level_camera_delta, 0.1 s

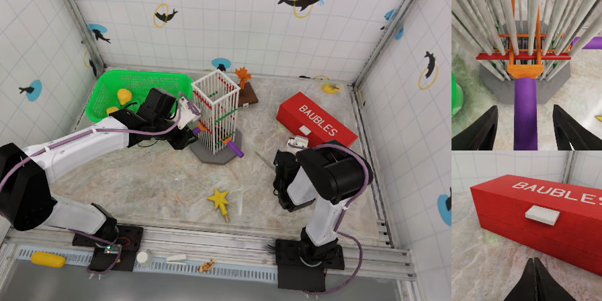R 262 756 483, 39 22 89, 92 -4 -39, 0. L -96 673 471, 50 76 41, 63 0 -77, 46. Camera 829, 2 85 52, 100 -2 0

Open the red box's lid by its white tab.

R509498506504506501500 L500500500500500500499
